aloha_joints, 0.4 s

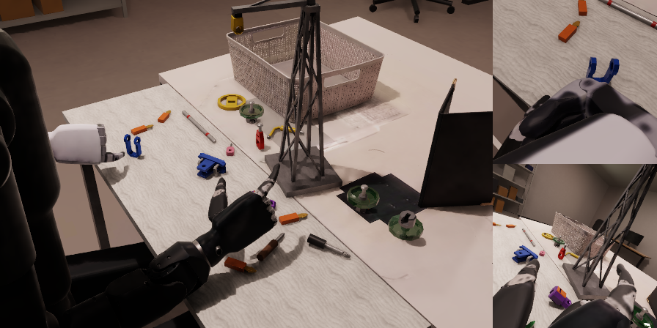R joints 1 -3 2 -6 -14 -16 -7, 406 -112 123, 55 83 11, 73 -53 43, 93, tips 6 68 173, 6 176 173, -12 101 122, -23 102 121, -37 101 123. L joints 29 30 -24 -50 147 -16 -11, 240 219 31, 59 43 -68, 64 -76 7, 53, tips 29 98 164, 31 172 168, 30 111 106, 50 114 101, 65 118 97. Camera 47 -779 683, 39 72 -58, 88 -48 -1
[0.499, 0.526, -0.418, -0.873, 2.562, -0.283, -0.186, 0.55, 0.029, 0.098, 0.164, 0.031, 0.172, 0.168, 0.030, 0.111, 0.106, 0.050, 0.114, 0.101, 0.065, 0.118, 0.097, 0.014, -0.049, 0.040, -0.100, -0.242, -0.276, -0.130, 1.00, 0.006, 0.068, 0.173, 0.006, 0.176, 0.173, -0.012, 0.101, 0.122, -0.023, 0.102, 0.121, -0.037, 0.101, 0.123]

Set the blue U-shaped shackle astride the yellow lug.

[0.350, 0.560, -0.478, -0.874, 2.541, -0.352, -0.286, 0.51, 0.029, 0.098, 0.164, 0.031, 0.172, 0.168, 0.030, 0.111, 0.106, 0.050, 0.114, 0.101, 0.065, 0.118, 0.097, 0.014, -0.049, 0.040, -0.100, -0.242, -0.276, -0.130, 1.00, 0.006, 0.068, 0.173, 0.006, 0.176, 0.173, -0.012, 0.101, 0.122, -0.023, 0.102, 0.121, -0.037, 0.101, 0.123]
